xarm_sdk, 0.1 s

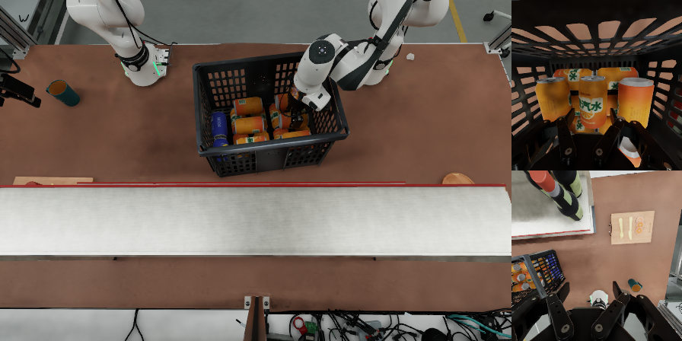R 489 -544 510, -12 4 -99, -7 -100 -3, 89. L 308 134 137, -2 -12 -99, 100 9 -3, 77. Camera 830 11 1019, -32 -1 -95, 0 100 -1
right.set_servo_cartesian([489.4, -544.4, 510.0, -178.4, 6.8, -3.7])
right.set_gripper_position(850)
left.set_servo_cartesian([307.5, 134.3, 136.9, -178.3, 6.6, 95.5])
left.set_gripper_position(737)

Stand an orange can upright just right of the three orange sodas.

left.set_servo_cartesian([309.4, 134.3, 118.7, -179.2, 6.5, 94.9])
left.set_gripper_position(736)
